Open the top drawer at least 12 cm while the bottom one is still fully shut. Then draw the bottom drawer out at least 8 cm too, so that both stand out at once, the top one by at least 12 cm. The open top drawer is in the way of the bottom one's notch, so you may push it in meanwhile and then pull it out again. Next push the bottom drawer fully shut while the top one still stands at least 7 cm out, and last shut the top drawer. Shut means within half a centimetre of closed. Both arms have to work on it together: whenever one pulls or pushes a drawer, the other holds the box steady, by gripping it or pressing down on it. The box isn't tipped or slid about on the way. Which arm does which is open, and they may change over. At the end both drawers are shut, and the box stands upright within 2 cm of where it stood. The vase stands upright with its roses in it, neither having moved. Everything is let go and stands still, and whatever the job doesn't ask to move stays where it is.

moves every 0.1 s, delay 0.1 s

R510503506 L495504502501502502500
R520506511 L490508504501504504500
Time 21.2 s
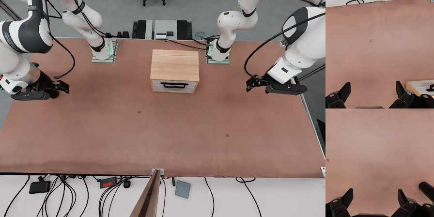C571 R368662329496600505400496494088e367594445 L616652324498600493401499511089e627592448

R533509518 L484513507502507507500
R541510523499502500500 L478517509502509509500
R545509528498502499500 L475518509502510510495
R545508531498502499500 L474519510502511510495
R543507533497502499500 L473518510502511511493
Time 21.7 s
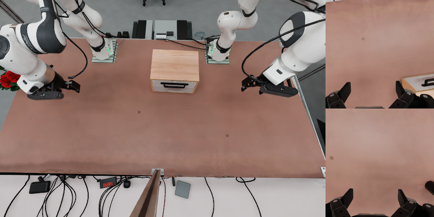C571 R380667333495600506400496494088e368594447 L611657326491600496402492517086e627592448

R542507534497503499500 L472518510502511511500
R542507533497503498500 L472518510501511511500
R542508533498503498500 L473518510501511511500
R542508532498503498500 L473518510501511511500
R542509532498503498500 L473518510501511511500
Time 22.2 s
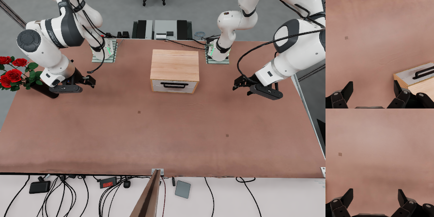C571 R396671343496600505400496495088e371592454 L602664330479598502406479528081e627592448

R542509531498503498500 L472518509501511511495
R542508531498503499500 L472519509501511511495
R541508531498503499500 L472519508501511511493
R542507531498502498500 L472519508501510511500
R542508531498502498500 L472518508501510512500
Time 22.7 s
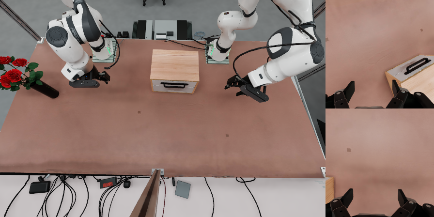C571 R412676351496600505400496497088e373591458 L594671334469595509413468538075e627592446

R541508530498503498500 L472518509502510512500
R540508530497503498500 L472518509501511512500
R540507530497503498500 L472518509501511511500
R540507530498503498500 L472517509502511511494
R540507530498503498500 L472517510502510511494
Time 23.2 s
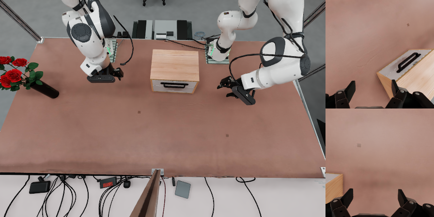C571 R428681360497600504400497498088e375591461 L585678337459590516423456547074e626593443

R540507529498503498500 L472517510502510512493
R540507529498503498500 L473517511502511512500
R540508528498503498500 L473516512502511512500
R541508528499503498500 L473516512503511512500
R542509527499502498500 L472515513503511512500
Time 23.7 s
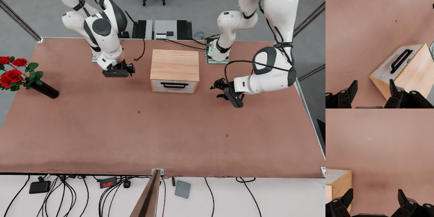C571 R444685370497600502400497499088e377591462 L577685340451584524435447554066e626595438

R543510526 L472515513503511512500
R544512524500502498500 L472514513503511512494
R545514523500503498500 L472514512503511512494
R545515522500503498500 L473514512503511512493
R545514521 L473513511503511512500
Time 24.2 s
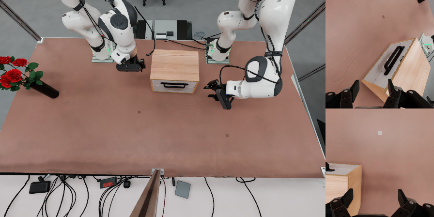C571 R459689380498600501400498500088e379592462 L568692344445577533448438559060e625597432

R545513520 L472513510503511513500
R546512519 L472512509503511513500
R546511517499502500500 L472512508503511513500
R546511516 L472511507503511513500
R547512515 L471511506503510513494
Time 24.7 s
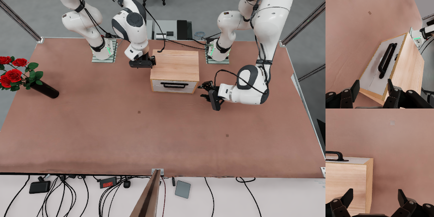C571 R474694390500600502400500502088e383593458 L560699349441569543463430562059e624601426

R547512515 L471511506504510513494
R548512515498502500500 L471511506504510513492
R548512515 L471512507503511513500
R548512515 L471512506503511513500
R547511515 L472511506503511513500
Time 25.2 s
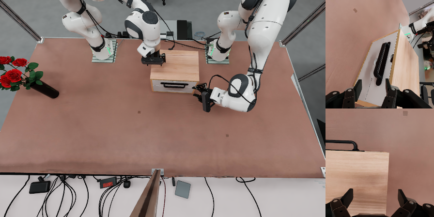C571 R489699398500600502400500504088e388596451 L552706352439560552479425562050e622607418

R536508509 L478506503503508511500
R533507507 L480504502502507510500
R530506505 L482502502502506509500
R528505505498502500500 L483501503502506509500
R525504505 L484500503502505508500
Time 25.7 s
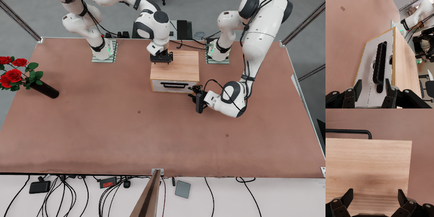C571 R501702404500600502400500504088e394600445 L546711355440553559491422561050e621613411

R522503504 L486499502502504508495
R519502502 L487498501501503507495
R516501500 L489497500501503507500
R514501500 L490496500501503506500
R513501500 L490496500501503506500
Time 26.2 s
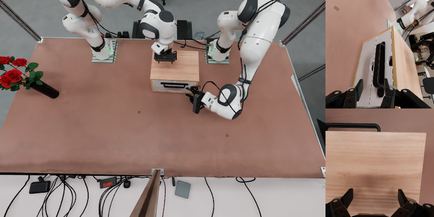C571 R507704407501600502400501505088e398602443 L543713356440550562497421561046e620615408

R513501500497501501500 L490497501501503506500
R513501500497501501500 L490497501501503506500
R511501499 L491497501501502505500
R508500498 L492495500501502505500
R505499496 L493494500501501504500
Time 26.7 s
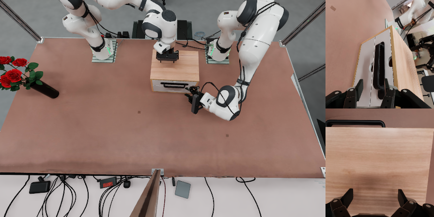C571 R510705409501600502400501506088e399603442 L542714356440548564500420560046e620617407

R504499495 L494493499501501504500
R503499494 L494493499501501504500
R503499494 L495495499500501504500
R503499496 L496498499
R502499498 L498500500
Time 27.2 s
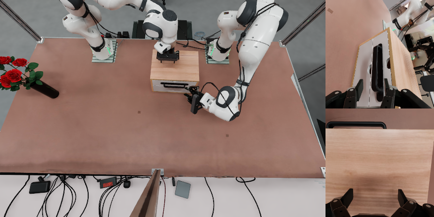C571 R511705408501600500400501506088e400604442 L540713356439546565503420560046e620618406

hold
hold
hold
hold
hold
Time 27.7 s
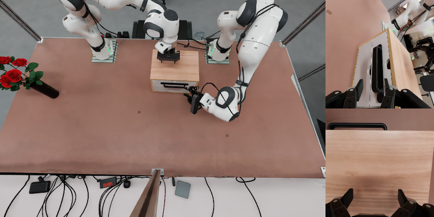C571 R512704407500600500400500506088e401605441 L540713356439545565504420560046e619618406

hold
R500505499 L496503505
R501510498 L492506509
R503515498500501500500 L486511514500501499500
R504519498 L483516519
R505518498 L480520521
R506514499 L480523521
R505511499 L482522520
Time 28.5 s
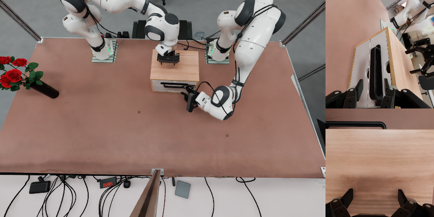C571 R511709407499600500400499507088e402606440 L534715361440545567505419559046e617619406

R505508499 L485520518499499499500
R504507499 L488517516
R504508499 L490515514
R504511500 L491513512
R503513500 L493512511
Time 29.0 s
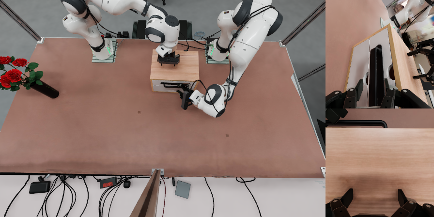C571 R512711406499600500400499507088e403607439 L529720367441544568506419558046e615619406

R503515500 L495510509498499499492
R503517500 L497509507498499499492
R503519500 L498508505498498499487
R503521500 L499507504498498499494
R502521500 L500507503498498499463
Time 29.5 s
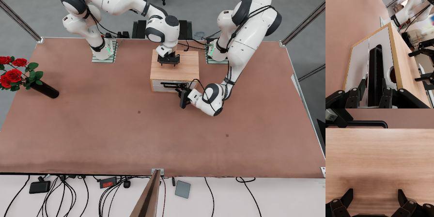C571 R512711406499600499400499507089e403607439 L527722369441544568506419558034e614619406

R502521501 L500506503498499499468
R502521501 L500506503498499499468
R502521501 L500505503498499499480
R502521501 L500505504498499499482
R502521501 L500505504498499499482
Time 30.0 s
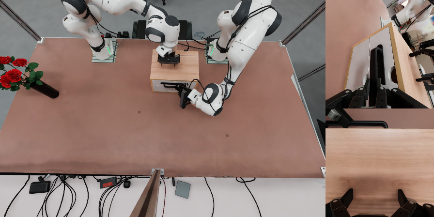C571 R512711406499600499400499507089e403607439 L527722369441544567506419558018e614620406

R502521501 L500505504498499499482
R502521501 L500505504
R502521501 L500505504
R502521501 L500505504
R502521501 L500505504
R502524501 L501505493
R502526501 L501505482
R502528501 L501505468
R502530501 L501505455
R502530501 L500505444
R501530501 L500505440
R501530501 L500505439
R501530501 L500505440
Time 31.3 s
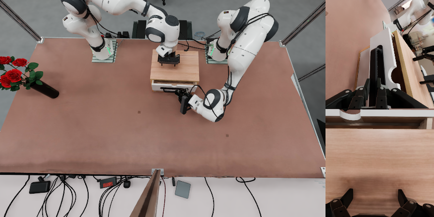C571 R512711406499600499400499507089e403607439 L526722357439544566506420559018e614626401

R501530501 L500505453
R501530501 L500505457500500498490
R501530501 L500505462500499498490
R501530501 L500505465
R501530501 L501505470499499498490
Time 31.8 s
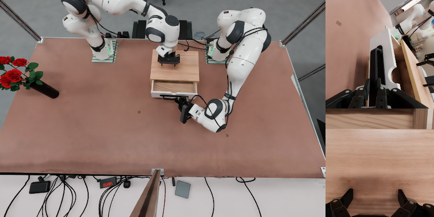C571 R512711406499600499400499507089e403607439 L525722343438543566506419559018e613638395

R501530501 L501505473499498499490
R501530501 L501505476
R501530501 L501505478499497499490
R501530501 L501505479499497500490
R501530501 L501505479499496500490
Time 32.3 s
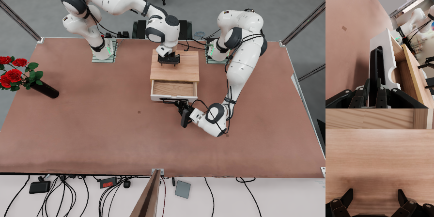C571 R512711406499600499400499507089e403607439 L525722337437542565506419559018e613644392

R501530501 L500505479500496500490
R501530501 L500505479500495500490
R501530501 L501505482500496500490
R501530501 L501505485500496500490
R501530501 L501505487500497500490
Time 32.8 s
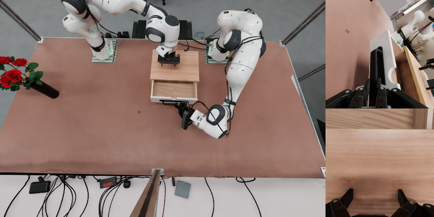C571 R512711406499600499400499507089e403607439 L525722334435542564506420560018e613646391

R501530501 L501505488501497500490
R501530501 L501505489501497500490
R501530501 L501505489501497500490
R501530501 L501505491
R501530501 L501505493
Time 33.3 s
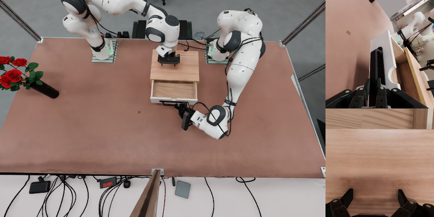C571 R512711406499600499400499507089e403607439 L524722333435542563506420560018e613647391

R501530501 L501505494
R501530501 L501505494
R501530501 L502505506500500497490
R501530501 L503506518500503495490
R501530501 L504506532500504494490
R501530501 L505506546500506493490
R501530501 L507506560500506493490
R501530501 L507506569500506493490
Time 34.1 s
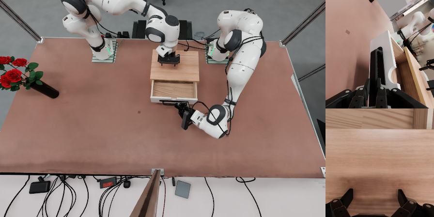C571 R512711406499600499400499507089e403607439 L525722335435542563506420560018e613645392

R501530501 L508506574500505494490
R501530501 L508506577500504495490
R501530501 L509506575500503495490
R501530501 L509506573500502496490
R501530501 L508506563500501496490
